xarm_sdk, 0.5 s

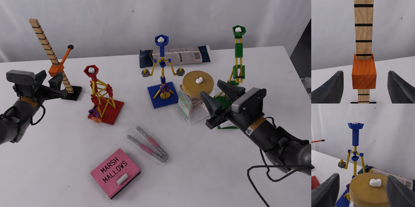R 385 -137 211, 83 56 -2, 56 -83 0, 54. L 523 333 152, 96 -22 -17, -22 -98 0, 47. Camera 3 5 707, 58 1 -82, -4 -100 -4
right.set_servo_cartesian([385.3, -137.1, 210.8, -163.3, -89.0, 17.1])
right.set_gripper_position(440)
left.set_servo_cartesian([523.1, 332.6, 151.7, -179.5, -80.3, -13.3])
left.set_gripper_position(383)

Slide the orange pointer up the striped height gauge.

right.set_servo_cartesian([385.3, -137.0, 210.7, -164.3, -89.0, 18.1])
right.set_gripper_position(442)
left.set_servo_cartesian([549.9, 330.3, 146.5, -180.4, -80.2, -12.0])
left.set_gripper_position(387)
